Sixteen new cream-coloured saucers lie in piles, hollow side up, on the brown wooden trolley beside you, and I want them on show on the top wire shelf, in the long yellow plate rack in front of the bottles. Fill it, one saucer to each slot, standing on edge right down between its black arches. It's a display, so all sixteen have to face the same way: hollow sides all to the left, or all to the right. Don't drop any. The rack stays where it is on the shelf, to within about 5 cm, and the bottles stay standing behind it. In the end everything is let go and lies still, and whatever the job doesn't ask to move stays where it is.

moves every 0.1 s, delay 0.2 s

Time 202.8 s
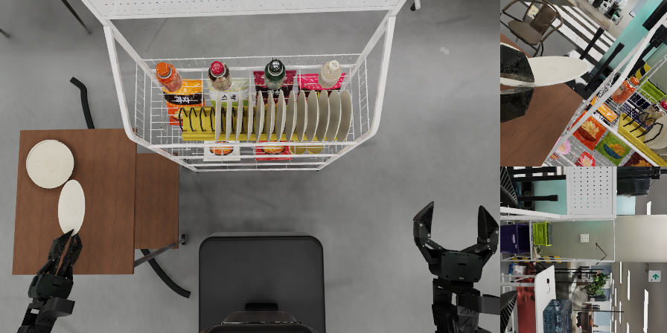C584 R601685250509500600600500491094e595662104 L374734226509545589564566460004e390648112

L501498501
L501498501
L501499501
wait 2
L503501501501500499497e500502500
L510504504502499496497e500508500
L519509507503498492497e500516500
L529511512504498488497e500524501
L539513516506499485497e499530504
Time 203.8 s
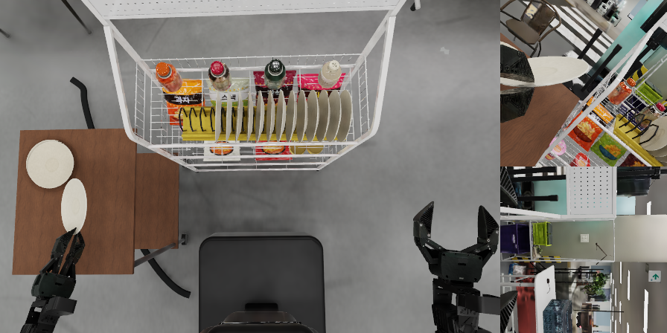C584 R601685250509500600600500491094e595662104 L377734228510543590567564462004e390650113

L548513520507499483497e499535507
L555513522506499481497e499538509
L561510524506501479497e500540512
L567505525506502478497e500541516
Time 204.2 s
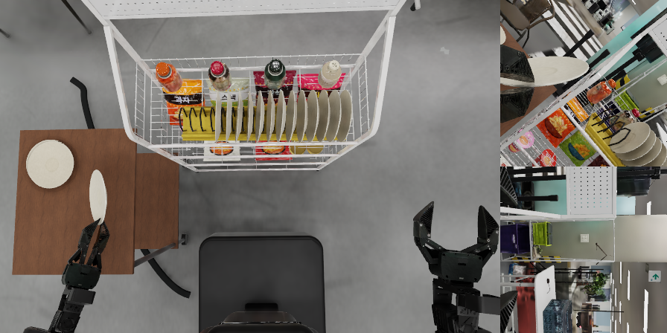C584 R601685250509500600600500491094e595662104 L393739234516532593580551469004e390662114

L568502525506503479497e500540519
L571498523505504480497e500538522
L569495520505505481497e500535524
L567492516504506482497e501531525
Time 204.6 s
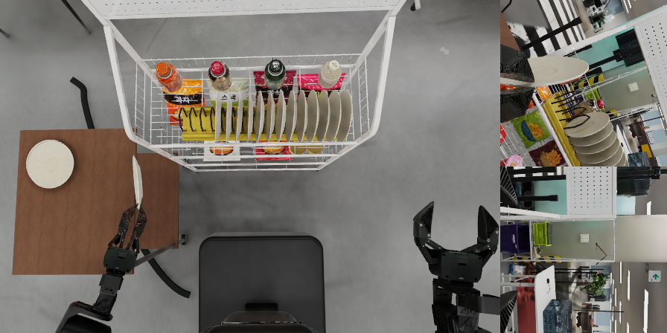C584 R601685250509500600600500491094e595662104 L419741245525518595591528470004e389677121

L561491513502506484497e500527524
L555491509501506487497e500522523
L548491506502506489497e500518521
L539492504501506491497e500515518
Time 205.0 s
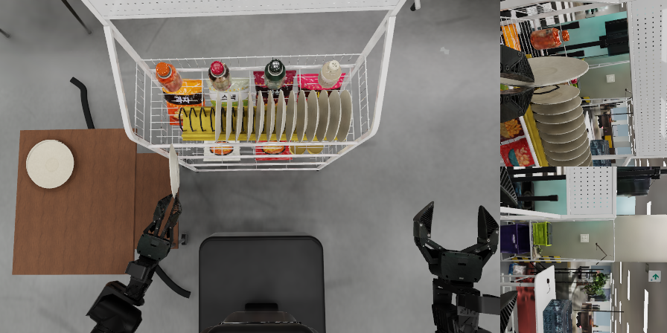C584 R601685250509500600600500491094e595662104 L444739251535506593593507465004e389689130

L528494502500504494497e500510513
L517496501500503497497e500505508
L508498500e500503504
L503499500
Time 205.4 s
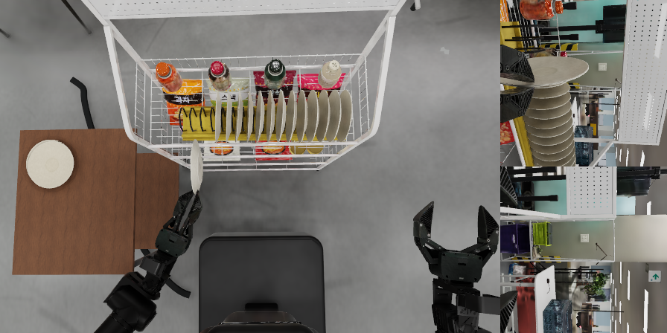C584 R601685250509500600600500491094e595662104 L457736253541501591591497459004e389694136

L502500499
L502500500
L502500500
L502500500
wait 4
L501500510
L502501520
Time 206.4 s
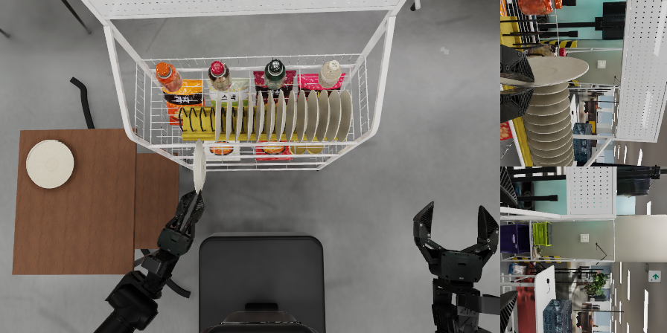C584 R601685250509500600600500491094e595662104 L459736253542501591591497458004e389695137

L501502530
L501505534
L500503528
L500505527
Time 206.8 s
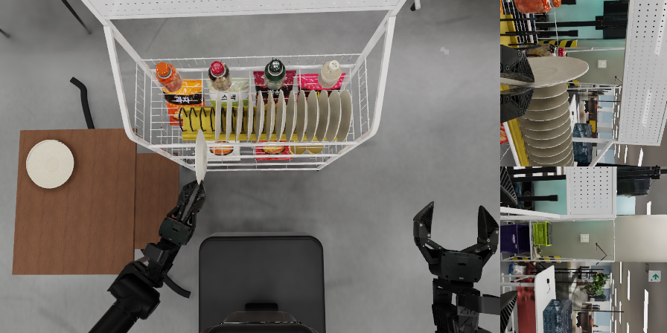C584 R601685250509500600600500491094e595662104 L460737262542501591591497458004e391699141

L500509531
L499507527
L499508527
L501513530
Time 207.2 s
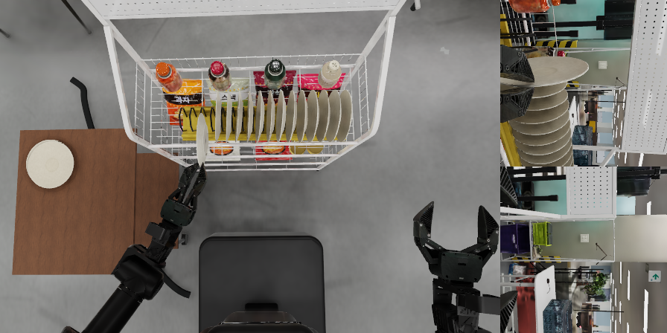C584 R601685250509500600600500491094e595662104 L460739273542501591591497458004e395705148

L499511526
L499514524
L500521527
L499517522
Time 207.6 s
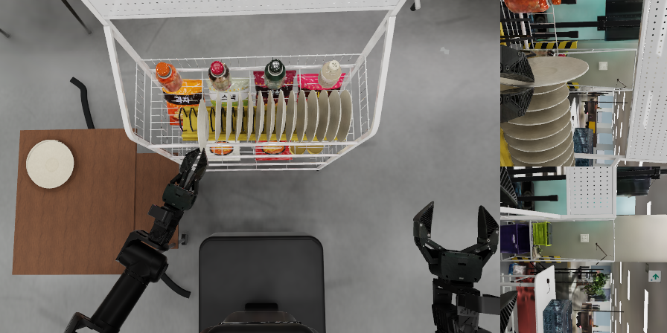C584 R601685250509500600600500491094e595662104 L460744284542501591591497458004e399711155

L498514515
L499515511
L500513508
L499509505
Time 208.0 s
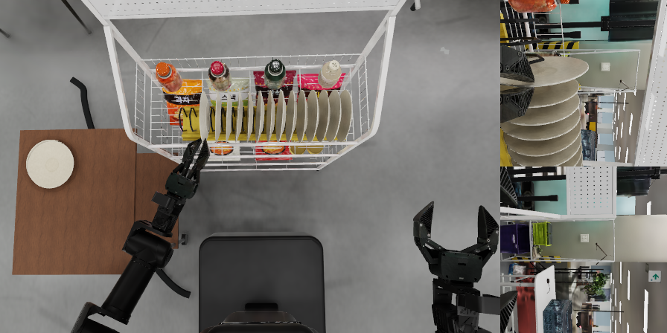C584 R601685250509500600600500491094e595662104 L460750291542501591591497458004e405715161

L499503502501500500514
L500500501501500500512
L499501499500500500509
L499503498
